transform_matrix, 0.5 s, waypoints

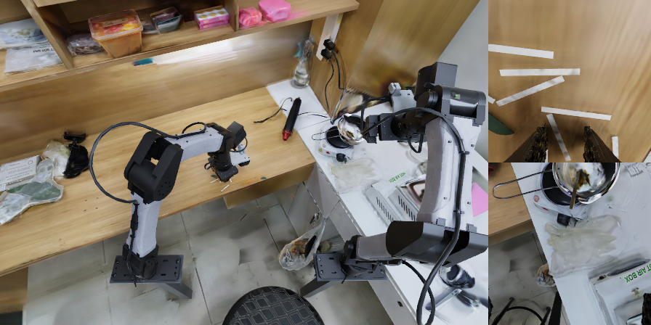R 276 -361 308, 45 -1 -89, -1 -100 1, 94. L 315 83 14, 1 0 -100, -83 -55 -1, 26. Camera -162 17 857, 54 -1 -84, -1 -100 0
right matrix: 0.892 -0.006 0.452 0.276 -0.001 -1.000 -0.011 -0.361 0.452 0.009 -0.892 0.308; gripper: 0.094
left matrix: 0.551 -0.834 0.007 0.315 -0.834 -0.551 0.000 0.083 0.004 -0.006 -1.000 0.014; gripper: 0.026

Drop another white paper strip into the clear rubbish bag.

right matrix: 0.892 -0.006 0.452 0.275 -0.001 -1.000 -0.011 -0.361 0.452 0.009 -0.892 0.308
left matrix: 0.554 -0.833 0.008 0.318 -0.833 -0.554 -0.003 0.085 0.007 -0.005 -1.000 0.011; gripper: 0.023
